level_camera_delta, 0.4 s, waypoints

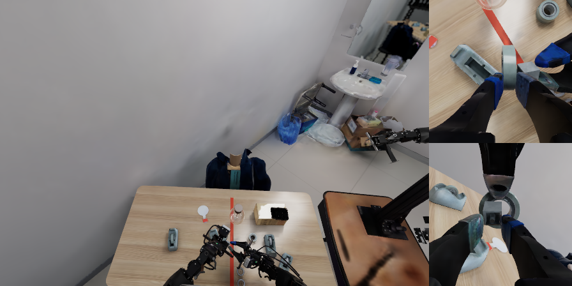R 73 1112 338, -89 -21 40, 44 -61 66, 17. L 39 1089 351, 34 80 49, 82 0 -57, 12. Camera 1278, 0 73 69, 100 1 0

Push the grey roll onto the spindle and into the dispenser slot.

R501499503501500501486 L498500501500499500488
